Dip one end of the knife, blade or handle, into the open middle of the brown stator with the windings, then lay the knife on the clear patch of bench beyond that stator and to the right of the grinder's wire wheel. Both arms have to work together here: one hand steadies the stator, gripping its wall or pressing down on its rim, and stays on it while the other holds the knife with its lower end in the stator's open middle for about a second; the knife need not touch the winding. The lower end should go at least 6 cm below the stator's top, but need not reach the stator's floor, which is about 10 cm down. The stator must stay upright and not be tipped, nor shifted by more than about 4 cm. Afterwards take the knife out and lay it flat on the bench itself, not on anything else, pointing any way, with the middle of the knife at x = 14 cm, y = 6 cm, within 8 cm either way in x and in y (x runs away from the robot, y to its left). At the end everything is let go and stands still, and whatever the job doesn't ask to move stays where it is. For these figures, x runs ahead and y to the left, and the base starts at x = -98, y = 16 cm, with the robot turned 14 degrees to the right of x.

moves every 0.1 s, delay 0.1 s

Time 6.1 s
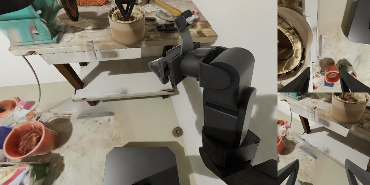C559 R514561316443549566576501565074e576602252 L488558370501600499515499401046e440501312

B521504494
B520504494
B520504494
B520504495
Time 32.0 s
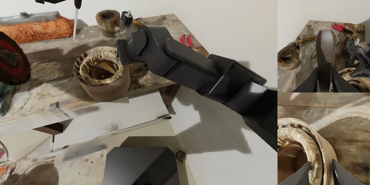C560 R486576330445573541579531552032e581566298 L467530341567551554555514418021e378508262

L481509538493503515490
L481510537494503515490
L483512534494504515490e521497530
L481516532493504516490e522498530
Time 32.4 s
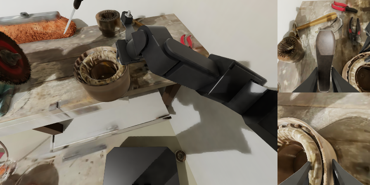C560 R486576330445573541579531552032e581566298 L461537352558571540543516411021e385505273

L483518530493504514490
L482524528493504515490
L481528525493504516490
L482528522493504515490
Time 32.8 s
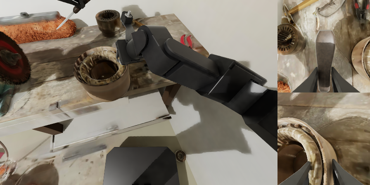C560 R486576330445573541579531552032e581566298 L456547361544586526529514405021e395504285

L484529518493503515490
L485532515493503515490
L490523510495502510490
L492526507495501509490
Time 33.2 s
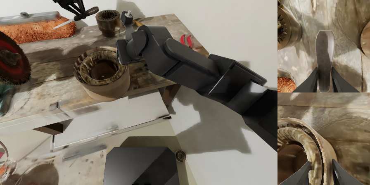C560 R486576330445573541579531552032e581566298 L452558366526595515518511402021e405504294

L491533503494503511490
L492535503494503511490
L495536502495503509490
L492535502495503509490
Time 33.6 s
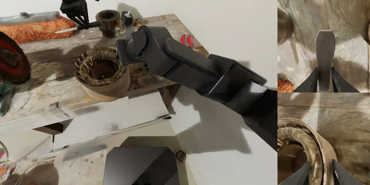C560 R486576330445573541579531552032e581566298 L449570367513599507511506401021e413507300

L491539500494502509490
L494527501496501506490e512516508
L497524500498500502490
L496523502500499501490
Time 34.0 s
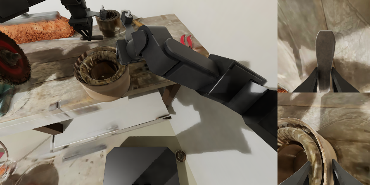C560 R486576330445573541579531552032e581566298 L447583367502600501506501400021e420513304

L498524500
L501522500499500501490
L502514501
L501510501
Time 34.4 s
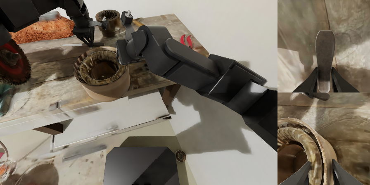C560 R486576330445573541579531552032e581566298 L446591367500600500506500400021e421518305

L500509501
L500510500
L500509500
L501508500
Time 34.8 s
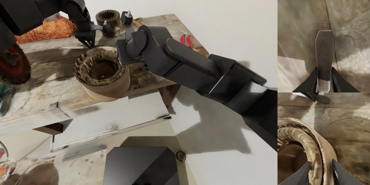C560 R486576330445573541579531552032e581566298 L446595367500600500506500400021e422520305

L500507501
L501508500e505500502
L501505500e505499502
L498501499
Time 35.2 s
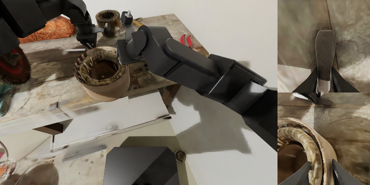C560 R486576330445573541579531552032e581566298 L446598367501600501506500400021e423522306

hold
hold
R499500501500500500539 L499499500500501500526
R500500501500501500539 L499499500500501500526
R500500501500501500535 L499500500500500501524
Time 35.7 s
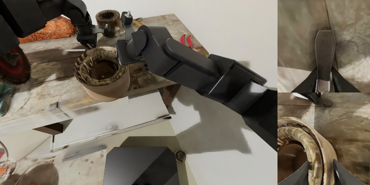C560 R486577329445573540579531553045e581566298 L446598367501600500506500400032e423521306

R500500503501501500515 L499499501500500501505
R500500503
R500500502
R501501502 L501499501
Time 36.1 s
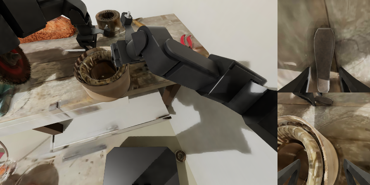C560 R486577329445573540579531553069e581566298 L446599367500600500506500400046e423521306

R501500502
R505485499 L500478501
R508469496 L499456501
R508453494503499501500 L498441504
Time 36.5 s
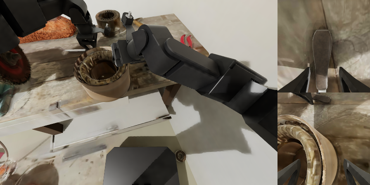C560 R487575328446575539580531551069e581565299 L447595367500600498506498400046e423519306

R510452493503499502500 L495441502
R508470497 L494469499
R504487500e507486505 L496492498
R502498499e504492503 L497504496
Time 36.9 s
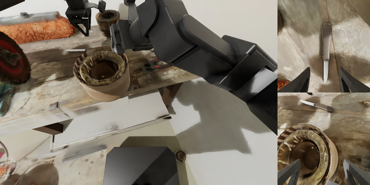C560 R489562326445573540579532552069e582556303 L447575369501600501507501400046e422508305

R503498500 L497506496
R502497500 L498505496
R501498500 L497505496
R501498500 L498505496
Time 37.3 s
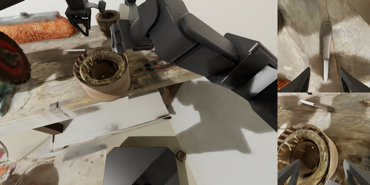C560 R490562326445573540579532552069e583555303 L447575369500600501506501400046e422508305

R501498500 L498505497
R501498501 L499504498
hold
hold
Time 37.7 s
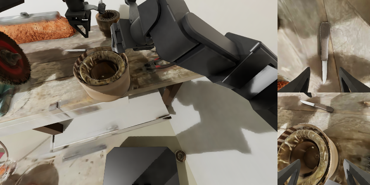C560 R490561326445573540579531552069e583555304 L446576368500600500506500400046e421509304

hold
hold
hold
hold
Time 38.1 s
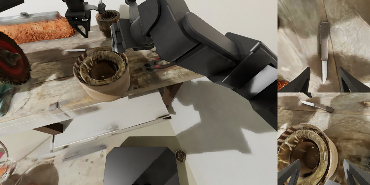C560 R490561326445573540579531552069e583555304 L446577368500600500506500400046e421509304

hold
hold
hold
hold
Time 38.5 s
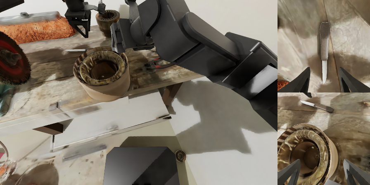C560 R490561326445573540579531552069e583555304 L446577368500600500506500400046e421509304

hold
hold
hold
hold
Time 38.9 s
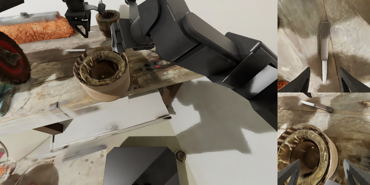C560 R490561326445573540579531552069e583555304 L446577368500600500506500400046e421509304

done
